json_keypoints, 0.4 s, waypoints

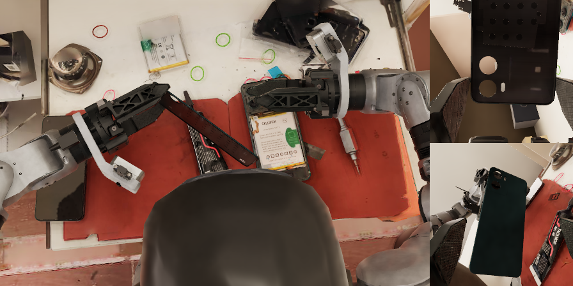R 263 -60 125, 6 100 0, 47 -3 -88, 82. L 268 66 121, 43 -90 -8, 8 13 -99, 74. Camera 44 20 731, 26 -3 -97, -10 -100 0
{"right": {"points": [255.5, -179.9, 124.7, 239.3, -58.6, 169.8, 287.0, -61.6, 79.8]}, "left": {"points": [216.5, 174.0, 131.4, 271.8, 72.3, 74.9, 264.4, 60.0, 167.7]}}

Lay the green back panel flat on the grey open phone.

{"right": {"points": [261.0, -180.3, 134.5, 243.9, -59.4, 180.4, 296.7, -61.8, 93.5]}, "left": {"points": [235.4, 138.2, 122.8, 290.0, 26.9, 92.4, 258.6, 23.3, 173.3]}}
